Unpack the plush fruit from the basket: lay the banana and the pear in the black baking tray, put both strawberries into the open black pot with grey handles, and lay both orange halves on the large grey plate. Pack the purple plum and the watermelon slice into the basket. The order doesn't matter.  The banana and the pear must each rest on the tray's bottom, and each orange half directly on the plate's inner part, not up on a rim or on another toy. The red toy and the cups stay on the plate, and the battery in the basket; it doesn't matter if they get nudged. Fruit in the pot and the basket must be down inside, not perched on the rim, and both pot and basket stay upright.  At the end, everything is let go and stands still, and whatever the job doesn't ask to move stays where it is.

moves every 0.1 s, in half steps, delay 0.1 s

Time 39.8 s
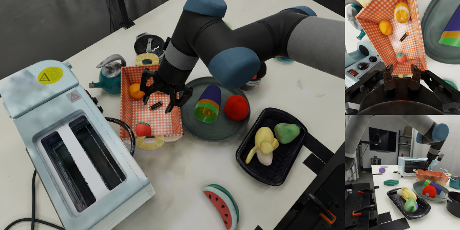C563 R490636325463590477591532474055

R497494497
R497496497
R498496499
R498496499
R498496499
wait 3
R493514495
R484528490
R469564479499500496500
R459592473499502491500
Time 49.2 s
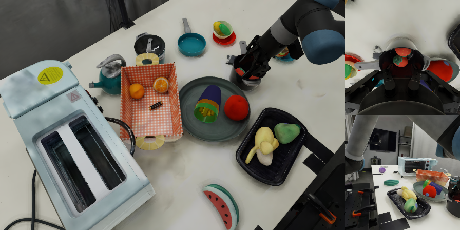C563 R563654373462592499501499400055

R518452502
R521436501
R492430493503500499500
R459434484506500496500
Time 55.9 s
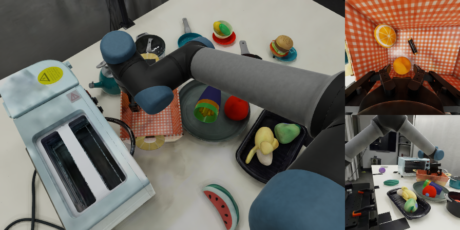C563 R470663349499599515510515402069

R503512503492500499500
R503508503
R502506505
R505508504
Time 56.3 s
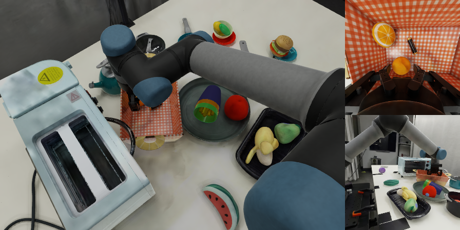C563 R470664349499600510510510401069

R503508503
R503506503
R502504501
hold
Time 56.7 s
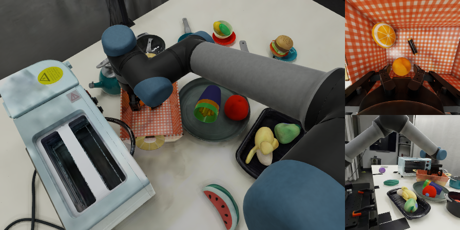C563 R470664349499600510510510401069

hold
hold
R500502500500500500460
R500500500500502500460
R500500500500502500460
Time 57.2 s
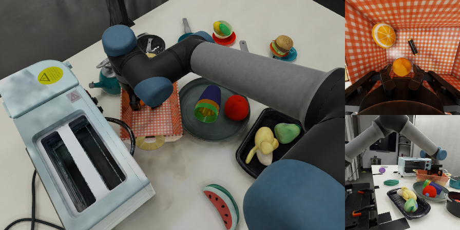C563 R471664349499600510510510401058

R500500500500502500460
R500500500500500500460
R500500500500500500460
R501486498500500500460
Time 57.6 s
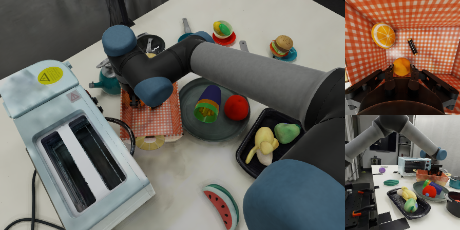C563 R471664349499600510509510401044

R501472498
R500432494
R499400491
R518370491502504501490
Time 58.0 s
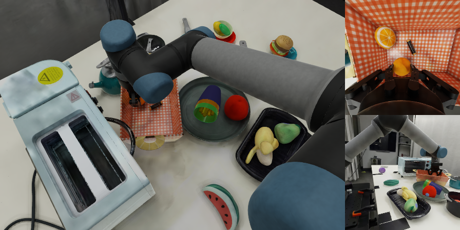C563 R471658348500600509509509401044

R539360492502510501490
R579368498502524501490
R608386502502532501490
R640434506500538500490
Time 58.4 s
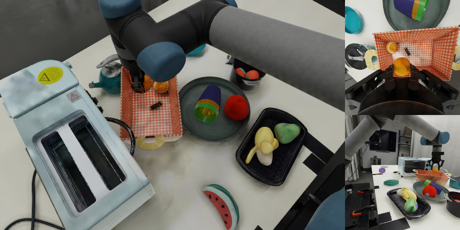C563 R480636347501600509500509400044

R652470508500540500490
R647512509500536500490
R633528506502530501490
R596530504502518501490
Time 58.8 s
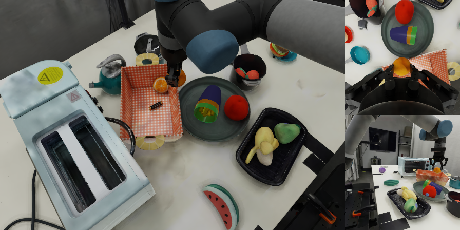C563 R507634348503600508477509403044

R566520504502512501490
R528504504
R512496502
R502490501
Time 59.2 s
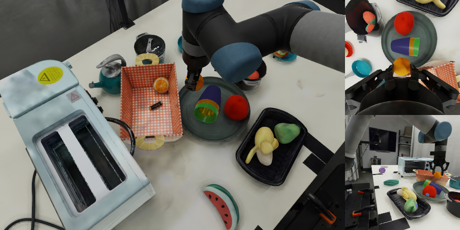C563 R518638349503600508470509405044

R502490501
R502490501
R500494500
hold
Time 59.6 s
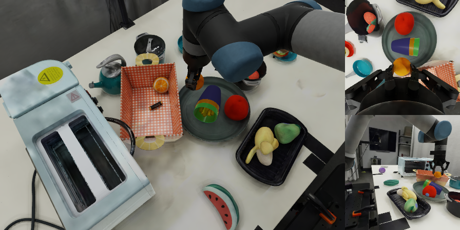C563 R518637349503600508470509405044

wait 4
R500516500
R500530500
R497566501
R497592501
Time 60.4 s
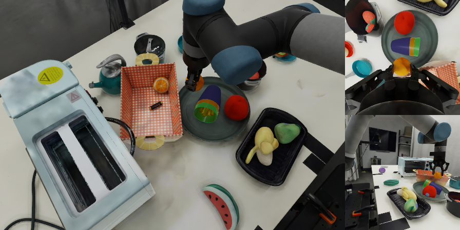C563 R518640349503600509470510405044

R498602499497502501490
R499594497
R499570497
R500556500
